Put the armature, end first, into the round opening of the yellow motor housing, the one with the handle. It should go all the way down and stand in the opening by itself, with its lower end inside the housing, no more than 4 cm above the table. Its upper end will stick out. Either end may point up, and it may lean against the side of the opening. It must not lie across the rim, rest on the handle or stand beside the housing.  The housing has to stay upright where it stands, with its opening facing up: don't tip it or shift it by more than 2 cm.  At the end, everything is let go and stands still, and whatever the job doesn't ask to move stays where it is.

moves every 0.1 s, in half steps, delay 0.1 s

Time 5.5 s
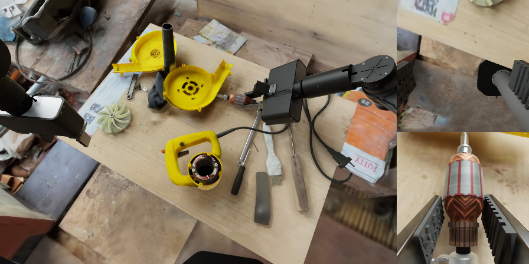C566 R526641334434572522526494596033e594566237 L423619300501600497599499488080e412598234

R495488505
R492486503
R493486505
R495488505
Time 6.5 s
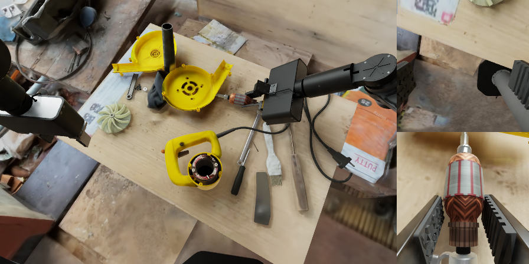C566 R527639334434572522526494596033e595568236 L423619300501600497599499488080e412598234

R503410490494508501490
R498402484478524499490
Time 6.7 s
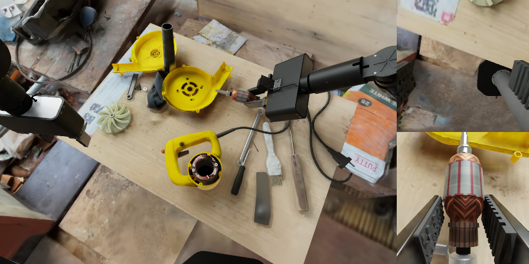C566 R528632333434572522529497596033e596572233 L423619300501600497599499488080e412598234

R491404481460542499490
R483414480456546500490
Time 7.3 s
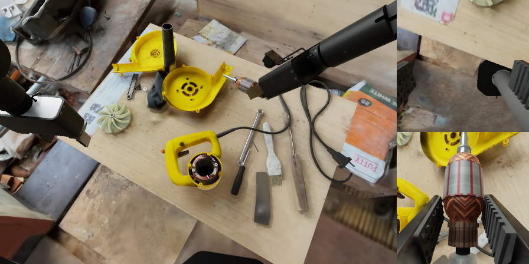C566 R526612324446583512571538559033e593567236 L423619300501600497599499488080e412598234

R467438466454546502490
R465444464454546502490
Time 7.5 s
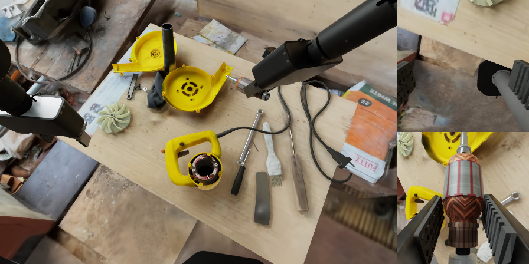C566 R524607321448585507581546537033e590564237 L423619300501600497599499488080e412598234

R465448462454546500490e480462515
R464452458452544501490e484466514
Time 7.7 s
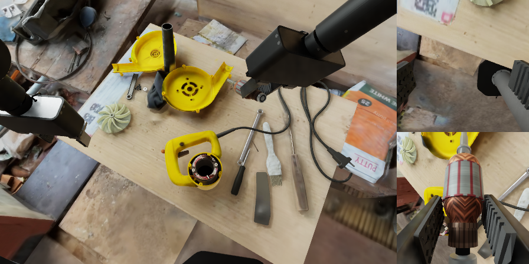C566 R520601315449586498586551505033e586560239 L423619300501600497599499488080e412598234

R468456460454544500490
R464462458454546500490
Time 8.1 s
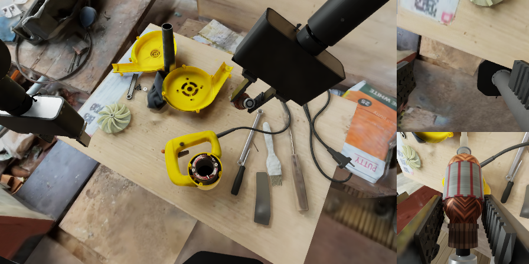C566 R516596307448584487581544461033e582557239 L423619300501600497599499488080e412598234

R464476456452546502490e493504495
R470482460451546499490
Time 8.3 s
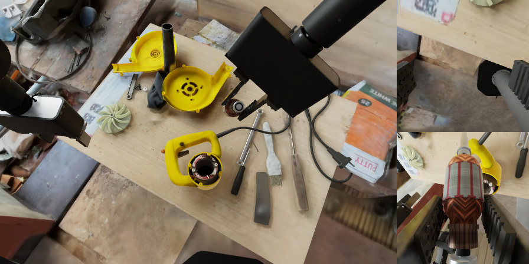C566 R512593301444580480568531434033e580558238 L423619300501600497599499488080e412598234

R470486460452546501490
R468488458456542502490
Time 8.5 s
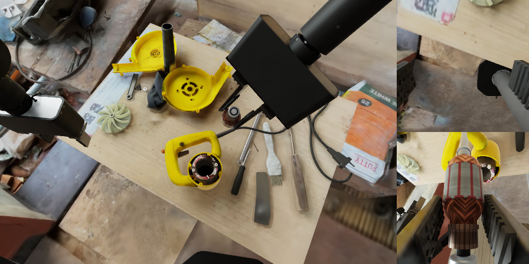C566 R510593298442578476558520421033e579559237 L423619300501600497599499488080e412598234

R468494456460538501490e495538475
R468506456478522503490e507544475
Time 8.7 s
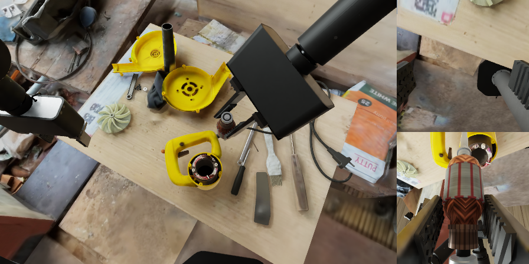C566 R507592294437573473544505411033e577562234 L423619300501600497599499488080e412598234

R476520459494506501490
R484520472
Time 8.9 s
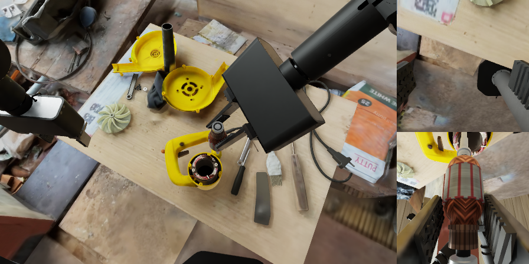C566 R504594289436571473539500408033e577567231 L423619300501600497599499488080e412598234

R488512487
R494502497e521506503
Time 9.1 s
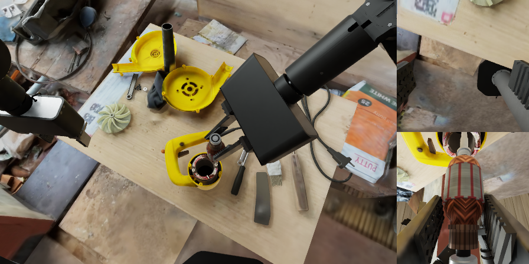C566 R503598287436571472538498408033e577570229 L423619300501600497599499488080e412598234

R496492499e521500507
R502494502
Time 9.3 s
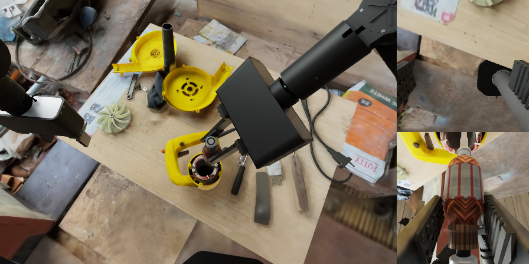C566 R502598286435571472538499408033e579570229 L423619300501600497599499488080e412598234

R498490502
R496488503
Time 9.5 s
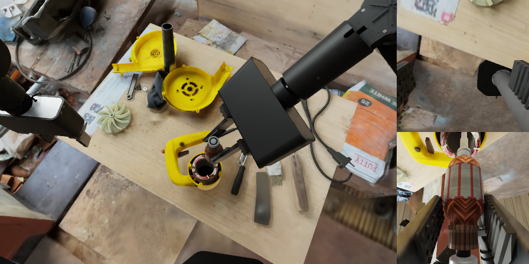C566 R503598286435571472538499408033e580570230 L423619300501600497599499488080e412598234

R496490501
R496490501
R496490501
R496488501
R496488501
R496490501
R496490503
R496488501
R484492498
R469498496
R469518492
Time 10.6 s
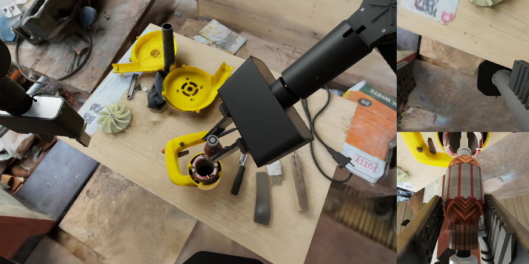C566 R501599287435571473538499407033e579570229 L423619300501600497599499488080e412598234

R471538492e512508498
R481548494e522510501
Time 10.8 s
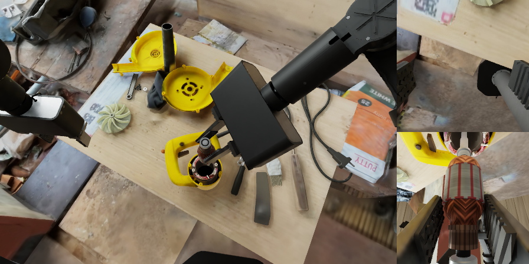C566 R498602286435571473538500407033e579570229 L423619300501600497599499488080e412598234

R498554498
R498536500
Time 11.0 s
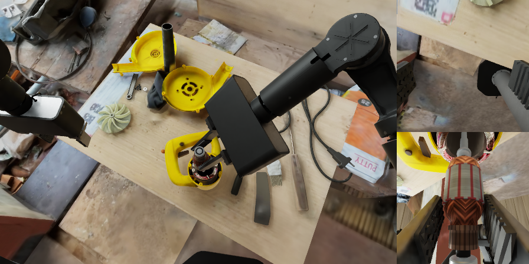C566 R497609285435571473538499408033e581571229 L423619300501600497599499488080e412598234

R496520501
R496512501e517500506
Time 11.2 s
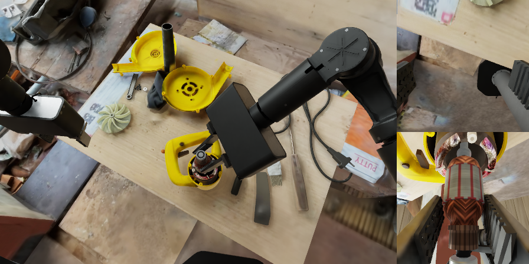C566 R497613285436571472538499408033e581572228 L423619300501600497599499488080e412598234

R496508501e519500507
R500510502
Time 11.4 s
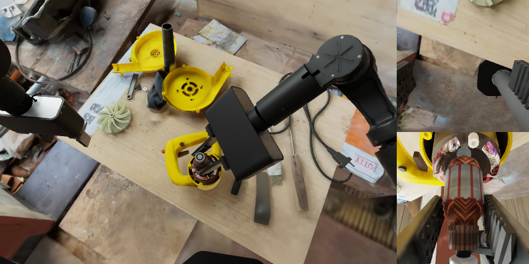C566 R496615285435571472538499408033e583572229 L423619300501600497599499488080e412598234

R496504501
R496496501
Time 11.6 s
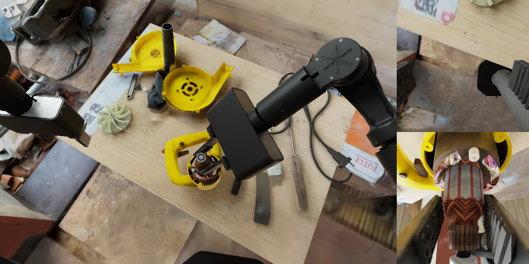C566 R497617285435571473538499408033e584572229 L423619300501600497599499488080e412598234

R496492501
R494490503
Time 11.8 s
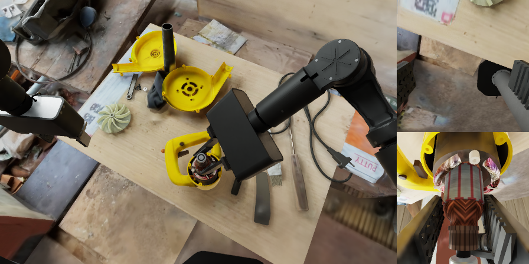C566 R497617285435571473538499408033e584572229 L423619300501600497599499488080e412598234

R494490503
R496492501
R496492501
R496494501
R496494501
R498494500
R496492503
R496492503
R496492501
R496494501
R496494501
R496492501500500502514
R498492500500500502507
R498494502
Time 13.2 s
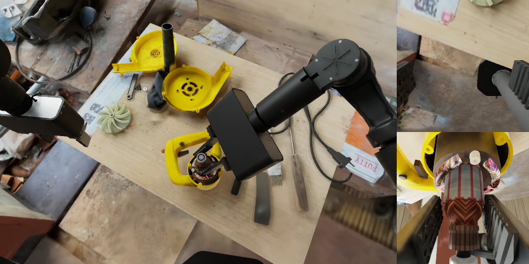C566 R497617285435571473538499408038e584572229 L423619300501600497599499488080e412598234

R496494503
R496492501
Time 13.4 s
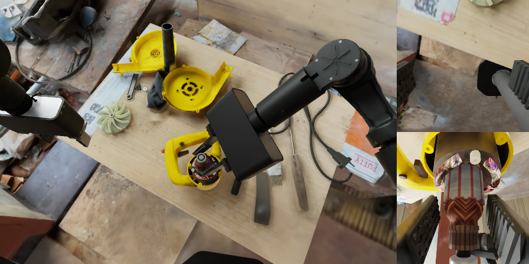C566 R497617285435571473538499408040e584572229 L423619300501600497599499488080e412598234

R496492501
R496494501
R505484503502500500540
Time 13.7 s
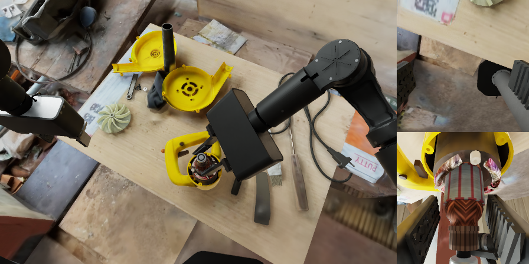C566 R497617285435571473538499408040e584573229 L423619300501600497599499488080e412598234

R515472508502500500540
R530450516500500500524
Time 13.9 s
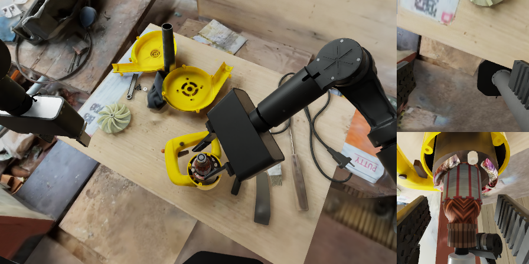C566 R498616285435571472538499408066e584572229 L423619300501600497599499488080e412598234

R543430522
R542428525e538480525
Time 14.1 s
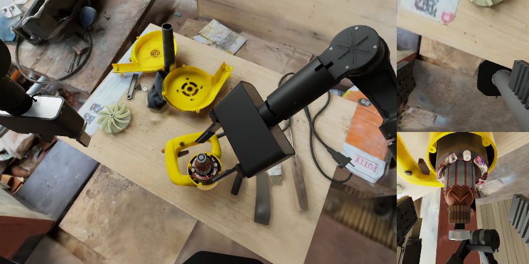C566 R502611286436571472539498408080e586571231 L423619300501600497599499488080e412598234

R535434519e535480523
R526456515
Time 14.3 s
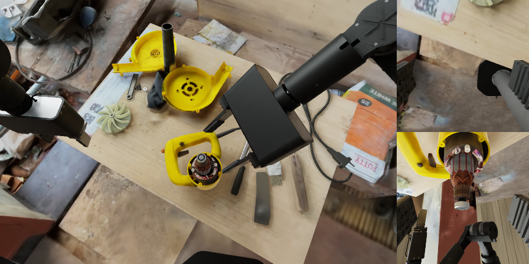C566 R506604288435571472538498408080e590569233 L423619300501600497599499488080e412598234

R512470511
R503482504
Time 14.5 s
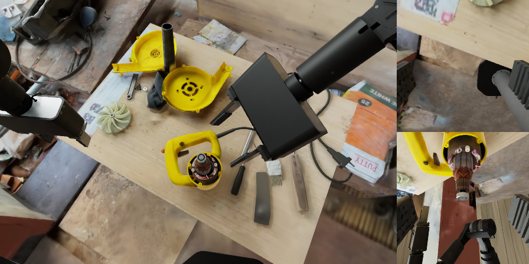C566 R508600290435571472538499408080e592568235 L423619300501600497599499488080e412598234

R500490502
R498492500
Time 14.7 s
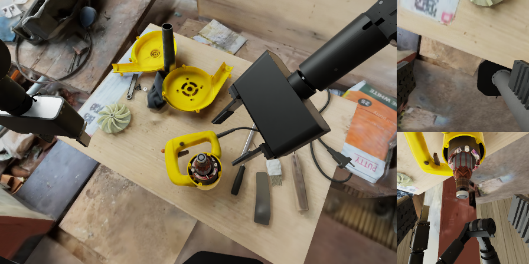C566 R509599290435571472538499408080e592568235 L423619300501600497599499488080e412598234

R496492501
R496494501
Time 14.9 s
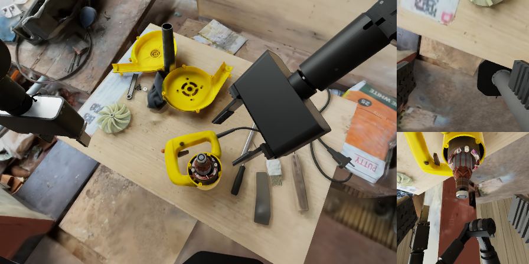C566 R509599290435571472538499408080e592568235 L423619300501600497599499488080e412598234

R498496500
R498496500
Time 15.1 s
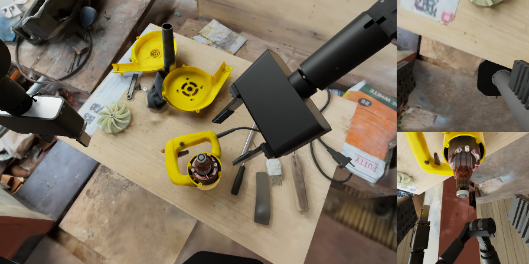C566 R509599290435571472538499408080e592568235 L423619300501600497599499488080e412598234

R498496500
hold
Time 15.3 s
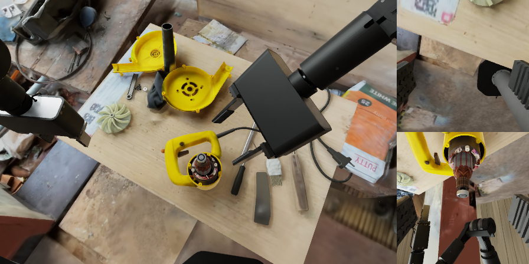C566 R509599290435571472538499408080e592568235 L423619300501600497599499488080e412598234

hold
hold
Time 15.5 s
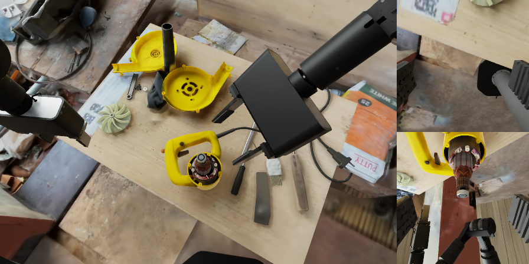C566 R509599290435571472538499408080e592568235 L423619300501600497599499488080e412598234

hold
hold
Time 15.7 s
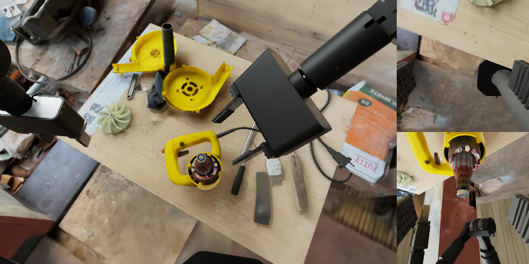C566 R509599290435571472538499408080e592568235 L423619300501600497599499488080e412598234

hold
hold
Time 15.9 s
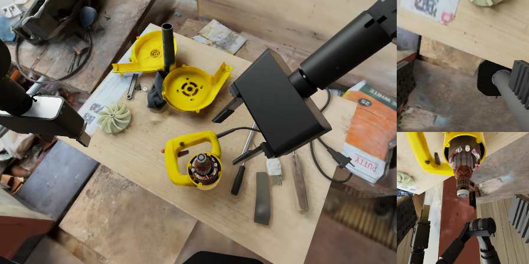C566 R509599290435571473538499408080e592567235 L423619300501600497599499488080e412598234

hold
hold
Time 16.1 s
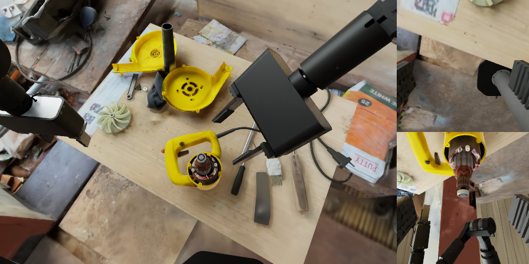C566 R509599290435571473538499408080e592567235 L423619300501600497599499488080e412598234

done
